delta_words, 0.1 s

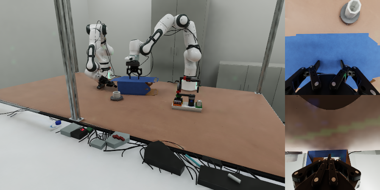R -268 454 1612, 89 39 -23, 26 -1 97, 0. L -77 360 1546, -1 100 -1, -99 -1 14, 81. Camera 487, 0 32 95, 100 0 0

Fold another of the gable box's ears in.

R right 1 up 7 away 43 cw 7 tipleft 3 close 1 L right 1 down 7 near 2 cw 1 tipright 1 close 1
